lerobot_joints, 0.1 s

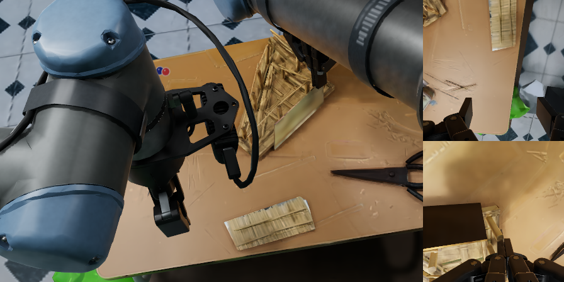R joints -66 -132 -72 -86 96 75, 631 -132 55, -36 -4 -93, -74 -60 31, 2. L joints -101 -87 -118 -66 90 69, 398 94 174, -1 0 -100, -99 -16 1, 70. Camera 160 -25 727, 49 11 -87, -6 -99 -16
{"right_j1.pos": -65.8, "right_j2.pos": -132.2, "right_j3.pos": -71.6, "right_j4.pos": -86.3, "right_j5.pos": 96.4, "right_j6.pos": 75.0, "right_grip.pos": 2, "left_j1.pos": -100.9, "left_j2.pos": -86.7, "left_j3.pos": -117.6, "left_j4.pos": -65.9, "left_j5.pos": 89.9, "left_j6.pos": 69.1, "left_grip.pos": 80}

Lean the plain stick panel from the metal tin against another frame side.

{"right_j1.pos": -65.7, "right_j2.pos": -132.1, "right_j3.pos": -71.7, "right_j4.pos": -86.3, "right_j5.pos": 96.4, "right_j6.pos": 75.1, "right_grip.pos": 17, "left_j1.pos": -101.4, "left_j2.pos": -87.1, "left_j3.pos": -117.6, "left_j4.pos": -65.4, "left_j5.pos": 89.9, "left_j6.pos": 68.6, "left_grip.pos": 79}
